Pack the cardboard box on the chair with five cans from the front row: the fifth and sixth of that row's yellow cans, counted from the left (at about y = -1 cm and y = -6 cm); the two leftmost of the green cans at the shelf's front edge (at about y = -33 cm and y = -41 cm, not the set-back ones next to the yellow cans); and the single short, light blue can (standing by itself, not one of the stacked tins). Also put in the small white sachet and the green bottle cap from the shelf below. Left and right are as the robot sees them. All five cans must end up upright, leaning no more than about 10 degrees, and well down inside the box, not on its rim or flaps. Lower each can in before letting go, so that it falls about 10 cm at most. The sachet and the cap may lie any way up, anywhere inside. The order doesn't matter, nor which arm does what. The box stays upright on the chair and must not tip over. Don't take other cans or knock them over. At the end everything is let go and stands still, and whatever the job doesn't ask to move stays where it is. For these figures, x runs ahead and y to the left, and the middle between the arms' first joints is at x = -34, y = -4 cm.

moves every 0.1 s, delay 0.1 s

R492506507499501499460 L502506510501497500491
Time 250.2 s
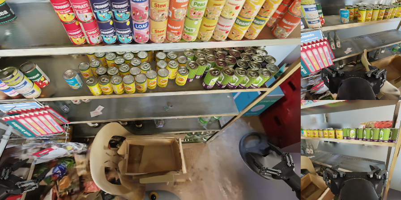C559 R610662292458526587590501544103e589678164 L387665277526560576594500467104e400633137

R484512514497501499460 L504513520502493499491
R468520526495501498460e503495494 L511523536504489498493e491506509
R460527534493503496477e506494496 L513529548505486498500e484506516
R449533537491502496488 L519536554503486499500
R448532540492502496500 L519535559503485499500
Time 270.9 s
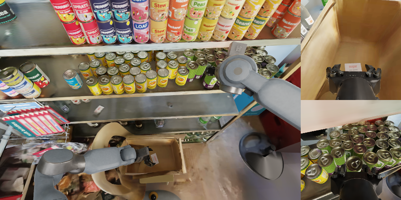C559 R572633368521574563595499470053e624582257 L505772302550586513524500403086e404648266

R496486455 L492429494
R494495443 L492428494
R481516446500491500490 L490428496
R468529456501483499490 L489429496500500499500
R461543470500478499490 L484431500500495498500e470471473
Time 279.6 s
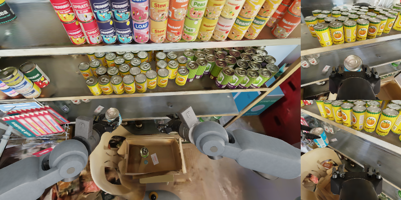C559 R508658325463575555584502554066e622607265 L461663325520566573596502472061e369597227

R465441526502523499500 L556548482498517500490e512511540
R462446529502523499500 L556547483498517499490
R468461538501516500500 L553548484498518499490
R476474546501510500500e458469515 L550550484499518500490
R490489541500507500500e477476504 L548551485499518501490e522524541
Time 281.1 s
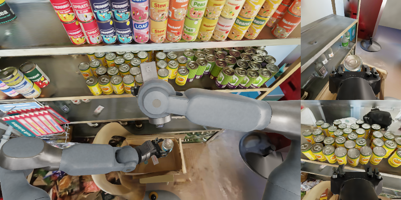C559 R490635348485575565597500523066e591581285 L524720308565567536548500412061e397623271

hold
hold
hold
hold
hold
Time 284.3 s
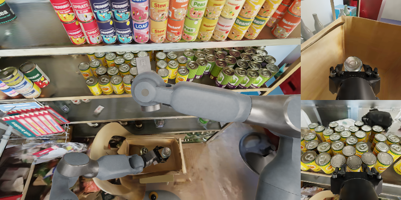C559 R487641361488574567598500518050e584582288 L528778310565567536547501412074e417661267

R500500500500500500490 L497489499
L496477498
L492456497
L491443493
L489432491e456471487
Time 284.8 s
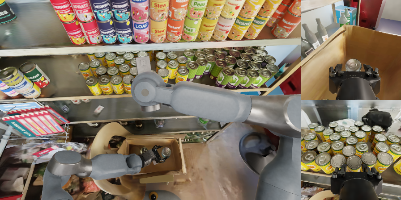C559 R487641361488574567598500518050e584582288 L523764309564568536548501412074e408654266

L490428488e455474480
R500489500 L488427488
R500479500 L489426489
R501472489 L482428493500499499500
R502475477 L476430497500498499500e462475465
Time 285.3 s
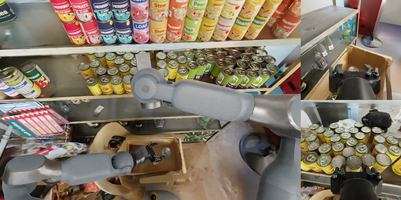C559 R487635360488574566598500518050e586580286 L514730305564568536549500413074e388638256

R504488456501498500490 L468435503501496500500e462478457
R507499443501497499490 L463440505501495500500
R521521450500487499490 L459444509500494500500
R534536466500477500490 L456445514500492500500
R545552478499475499490 L456446517501491500500
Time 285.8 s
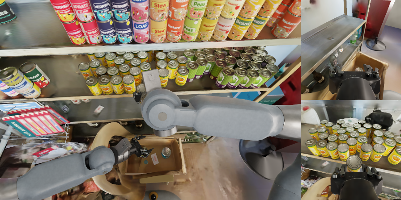C559 R496638340477573564594500534050e600583278 L493701309559569543558500419074e373624237

R537559477499472499490 L457445517501491500500
R528564476498472499490 L459443519500491500500
R521567474498473499490 L461442521500490501500
R507568472498475499490 L467439525501488501500
R499568472498478499490 L472438527501486501500
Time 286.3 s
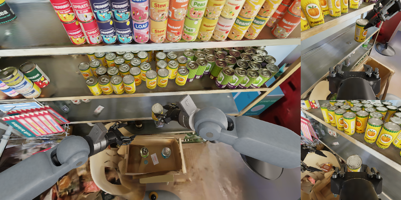C559 R508668330450573546566498575050e626603262 L473674319550570552572499431074e368611225

R485564472498480500490e498511504 L488436530501485501500
R480562474498482500490e490508515 L499436534501483502500
R471557474499484500490 L522443534501483503500
R468556474499487499490 L538452534501483502500
R461552473499488500490 L547460535500485501500
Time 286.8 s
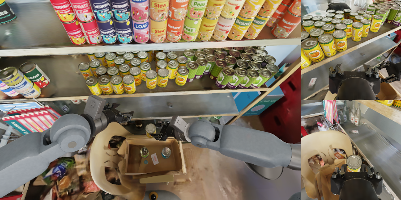C559 R496697317439574528539498592050e622611267 L478646334531571563590500456074e376594240

R458550474499489500490 L542463539500486501500e554454557
R461544477499491500490 L533473544500490501500e548469545
R464538480499493500490 L524483549501493500500
R474526487500495500490 L512494540500496499500
R481518491500497500490 L506497529
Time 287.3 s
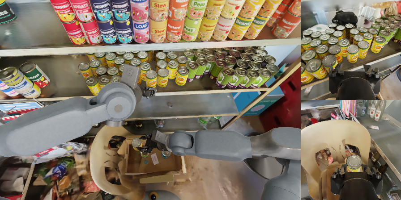C559 R478717306435574517525499597050e609621279 L495635353521572566595501470074e396580263

R492508497 L501498516
R496503498 L500500506
hold
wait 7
R499510500 L503504508500499501491
R497520500 L506507515500499501491
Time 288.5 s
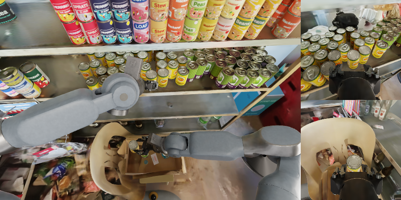C559 R475720305435574517524499597050e604625282 L495635358520572567596501470072e400580267

R496538500 L507509517500500500494
R494548502 L504508518
R494558502 L503507515
R495561503499500499490e482543496 L504506513e510495505
R497561502e484545491 L504505512e510493504
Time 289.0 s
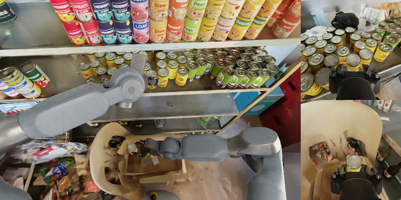C559 R471743305434574516523499597050e596637283 L498639366520572566595501470066e404581271

R498560503 L503504512
R499557502 L501501508
R502557502 L500500503
R504549501e486531487 Le503491498
R504539502e490527487 Le504489497
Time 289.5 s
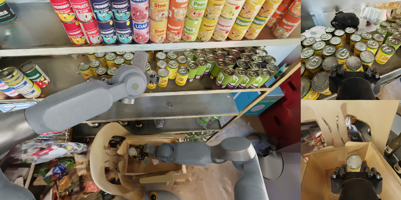C559 R470770305435574516523499597050e587654279 L499640369520572566595501470066e406580272

R503525502
R501517502
R500508502
R501503500
hold
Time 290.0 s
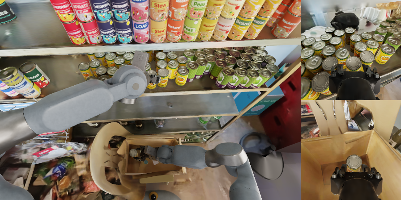C559 R470778306435574516524499597050e584661276 L499640369520572567596501470066e407578271

hold
hold
hold
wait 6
R500500500500499500514 L500500500500500500474
R500500500500499500514 L500500500500500500474
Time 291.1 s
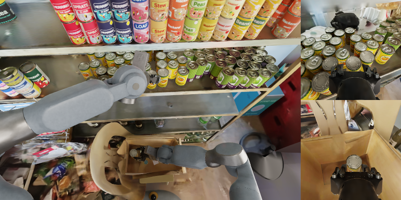C559 R470778305435574516523500597051e584660276 L499640369520572567596501470059e407577271

R500500502500500500511 L500500500500500500481
R501501501 L500501500500500500490
R503489501 L500501500500500500490e503491498
R504477499 L500500500500500500490e504490497
R508456499
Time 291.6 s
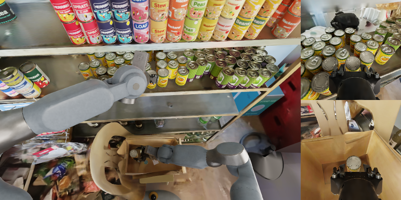C559 R472774306435575516523500597062e589657276 L499640369520572567596501470050e408576270

R510442495
R512430495e544473491
R512426492e545475485
R514426492
R515426492500500502500 Le504491497
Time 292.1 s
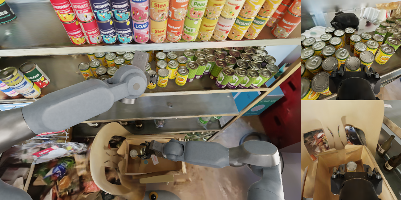C559 R481743305436575516524500597062e607644272 L499640369520572567596501470050e408575270

R522429499501504502500 L500490499e503488495
R528432505501508502500 L499479498
R537440513500513501500 L499472486
R541445519501516501500 L499471474
R546451523501519501500e532481462 L500484454
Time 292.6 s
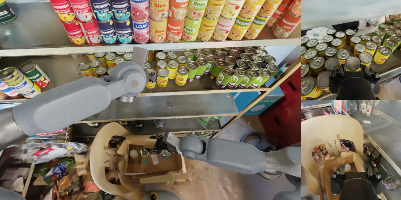C559 R498712311439574529542500591062e625629261 L498632363519572566596501471050e405572266

R547455525501521502500 L500494441
R548456526501522502500 L500514439500509500490e466520483
R549457524501522501500 L500528443500516500490e458535484
R548453526502523501500 L500549457499523500490
R548453526502524501500 L506555465499529500490
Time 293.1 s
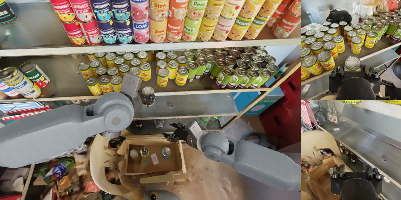C559 R524690325454572552575500566062e636620245 L498640338533571562588502452050e391579257

R547452525502525501500 L504559471498528500490
R547451524502527500500 L508556471498529500490
R545449523503528500500 L512553470498529500490
R543448523503528501500 L512551473498528499490e497513501
R539449520503529501500 L514549474498528499490e505506509
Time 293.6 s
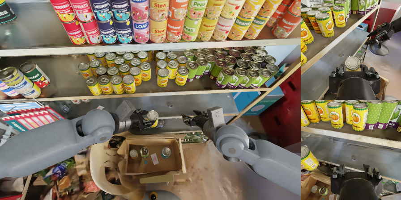C559 R549666337486571569598500521062e638614242 L503668323560572536550501413050e382596254

R536449518503530500500 L514549475499528500490
R532451515502530500500 L517548474499528500490
R532451516502530500500 L517547474499528501490
R533452519502529500500 L518546475500529500490
R543447523503532498500e468383505 L519545476500529500490e529524533
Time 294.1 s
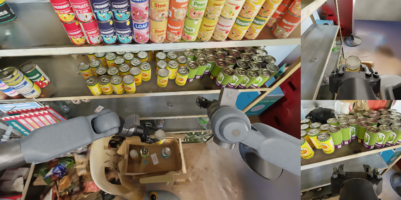C559 R564646344521570568596500471062e631601253 L513692308570572500498501400050e391601265

R548454533503527498500e472417502 L519546475499528501490e533529533
R549463543504519498500e481457502 L522543475499528500490
R534484535502509499500 L520538479500526500490
R519496524 L517536482500523500490
R508500512 L511526488500516500490e528522515
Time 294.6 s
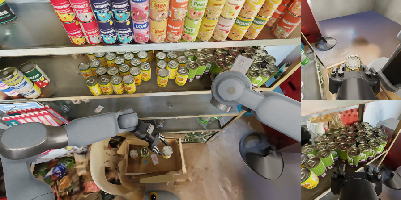C559 R581632359539567563585500447062e623576255 L523713294561572467451501413050e407612279

R504502504 L507518492500510501490e518518508
Re496492499 L504507499500504500490
Re496492499 L504500500
L500498501
L500498500
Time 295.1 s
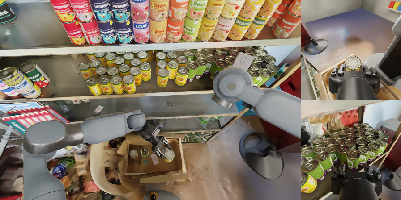C559 R582632360540567563585500447062e622575255 L525718292557572462444500417050e414618283

L500498500
L500498500
L500498500
hold
hold
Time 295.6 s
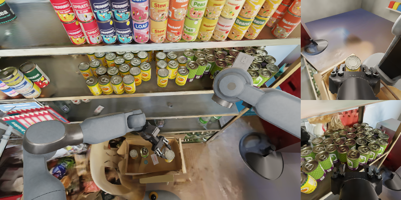C559 R583633360540567562584500446062e622575256 L525718293557572462444501417050e415618283

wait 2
R503503508501503500500 L501510499
R507506517502505499500 L503520499
R510509519501504499500 L504538497
R511510517 L505550495
R511508514500502499500 L504559494e515546497
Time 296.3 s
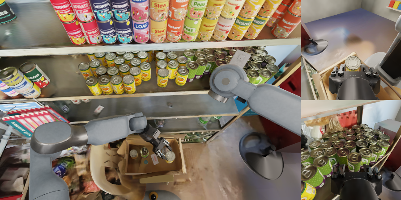C559 R585635367543566562582501443062e619574259 L527729291558572461443501418050e418626283

R510509512e495498504 L505561495499500500490e516551493
R508508511e496497503 L505560497
R509506510 L504559499
R505502506 L500558502
R502502502 L497559501e521546484
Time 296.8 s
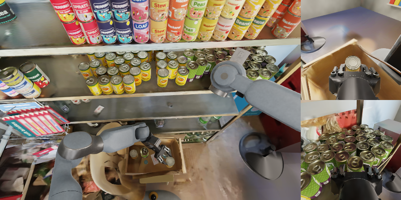C559 R589637372544565561581500441062e618574261 L530758289558571460443501418050e428646280

L497549502e518541483
L499538501
R500502499 L500525503
R500502499 L499519502
L498511501
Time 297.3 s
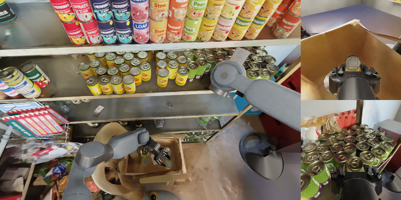C559 R589637372544565561581500441062e618574261 L529775290558571461444501417050e435659275

L499505499e501506496
L499502499e499505497
hold
L499502499
L499502499
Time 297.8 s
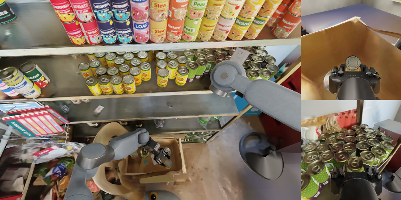C559 R589638372544565561581500442062e618574261 L529776290558571461443501418050e436661274

L499502499
hold
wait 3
R500500500500500500481 L500500500500500500514
R500500500500500500481 L500500500500500500514
R500500500500500500486 L500500500500500500511
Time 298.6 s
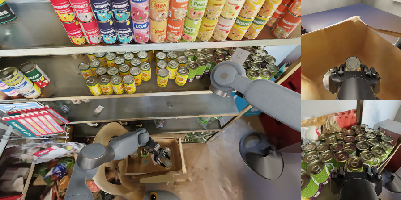C559 R589638372544565561581500441053e618575261 L529776290558572461443500418060e436661274

R500500501500500500491
R500500501500500500491 L498489501
R500500500500500500491 L497477502
R499489499 L494457507e469483502
R499478499 L492443507e463479501
